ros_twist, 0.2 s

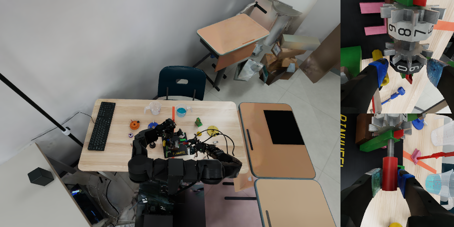R 273 -89 90, 40 75 -53, 69 13 71, 18. L 254 26 95, -31 -3 -95, -93 -18 31, 49. Camera -172 31 1268, 50 0 -87, 3 -100 2

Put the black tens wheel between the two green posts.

right_twist: {linear: {x: -0.004, y: 0.026, z: 0.000}, angular: {x: 0.00, y: 0.00, z: 0.00}}
right_gripper: {position: 0.000}
left_twist: {linear: {x: 0.000, y: 0.000, z: 0.000}, angular: {x: 0.00, y: 0.00, z: 0.00}}
left_gripper: {position: 0.048}
